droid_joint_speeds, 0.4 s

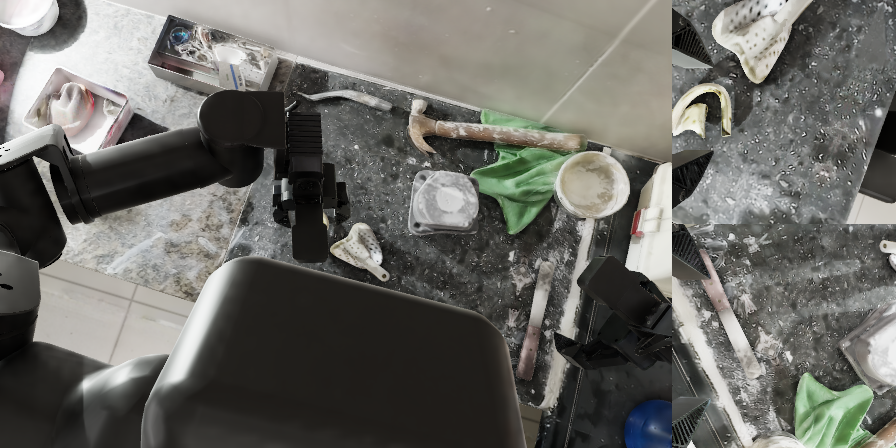R joints 87 -87 -52 -134 -33 42 20, 270 -321 128, 18 21 -96, 92 -38 9, 98. L joints -30 37 -60 -97 -45 -18 -83, 292 103 38, -13 -5 -99, -36 93 0, 73. Camera 107 1 977, 20 7 -98, 32 -95 0

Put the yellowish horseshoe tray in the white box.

[0.00, 0.00, 0.00, 0.00, 0.00, 0.00, 0.00, 0.03, 0.00, -0.05, -0.04, 0.16, -0.06, -0.05, 0.11, 0.32]
